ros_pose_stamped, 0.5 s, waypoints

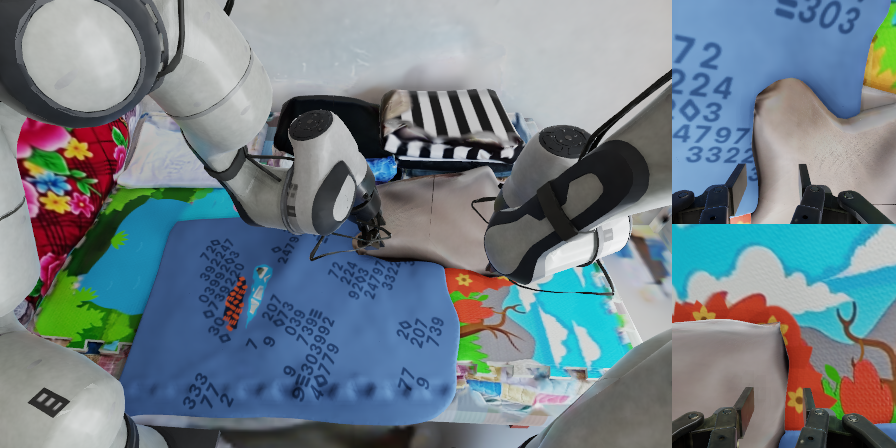R 409 -309 98, 21 -3 -98, -97 12 -21, 44. L 461 -84 95, 24 -35 -90, 96 -2 26, 47. Camera -141 -28 772, 68 4 -74, 6 -100 1
right_pose: {position: {x: 0.4090, y: -0.3088, z: 0.0983}, orientation: {x: -0.658, y: 0.745, z: -0.083, w: 0.069}}
right_gripper: {position: 0.0443}
left_pose: {position: {x: 0.4611, y: -0.0844, z: 0.0945}, orientation: {x: 0.713, y: 0.666, z: -0.034, w: 0.217}}
left_gripper: {position: 0.0467}

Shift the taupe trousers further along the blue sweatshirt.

right_pose: {position: {x: 0.4181, y: -0.3188, z: 0.0583}, orientation: {x: -0.686, y: 0.720, z: -0.082, w: 0.068}}
right_gripper: {position: 0.0442}
left_pose: {position: {x: 0.4575, y: -0.0843, z: 0.0534}, orientation: {x: 0.688, y: 0.690, z: -0.023, w: 0.224}}
left_gripper: {position: 0.0468}
